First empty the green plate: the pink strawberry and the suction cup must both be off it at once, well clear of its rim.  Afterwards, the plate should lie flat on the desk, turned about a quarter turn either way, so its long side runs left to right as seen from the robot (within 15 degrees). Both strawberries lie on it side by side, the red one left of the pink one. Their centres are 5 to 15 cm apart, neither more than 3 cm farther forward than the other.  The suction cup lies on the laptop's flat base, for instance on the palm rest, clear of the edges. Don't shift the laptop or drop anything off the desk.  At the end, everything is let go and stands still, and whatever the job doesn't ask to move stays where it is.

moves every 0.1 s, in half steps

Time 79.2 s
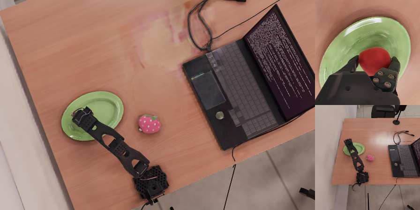C577 R436892322493600505584509446053

R499502502500500500516
R497498501502500501513
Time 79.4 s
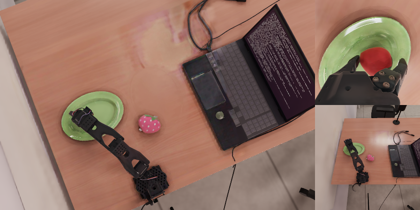C577 R436892322493600505584509446065

hold
hold
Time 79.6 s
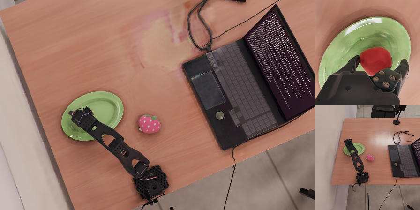C577 R436893322493600505584509446066

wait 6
R503482499
R505464498502500501500
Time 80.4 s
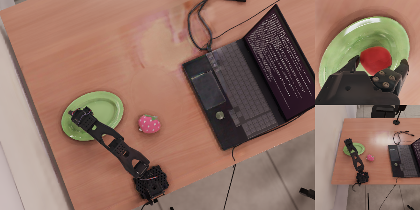C577 R436891322492600506584509446066

R525442498502516505508
R543428496501534507508
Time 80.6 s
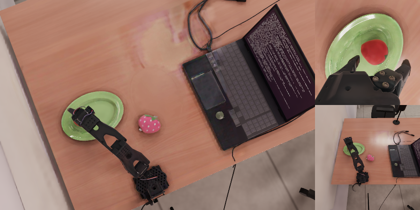C577 R439882322489599509579514441071

R583462490492560499506
R612496482484578491500
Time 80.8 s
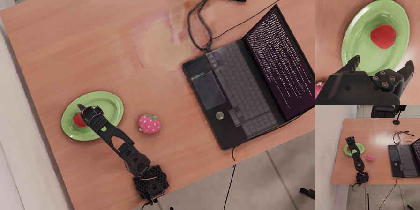C577 R449879321492599507562511422074

R624508479482584490500
R620506479489582495500
